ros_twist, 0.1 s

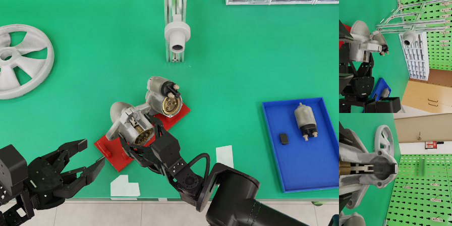R 489 115 159, 74 65 -15, 67 -75 2, 74. L 378 182 263, 69 -64 -33, -66 -75 5, 52. Camera 155 3 885, 46 3 -89, 2 -100 -2

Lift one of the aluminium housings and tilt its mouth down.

right_twist: {linear: {x: -0.039, y: -0.108, z: 0.048}, angular: {x: 0.64, y: -0.75, z: -0.10}}
right_gripper: {position: 0.034}
left_twist: {linear: {x: 0.000, y: 0.000, z: 0.000}, angular: {x: 0.00, y: 0.00, z: 0.00}}
left_gripper: {position: 0.052}
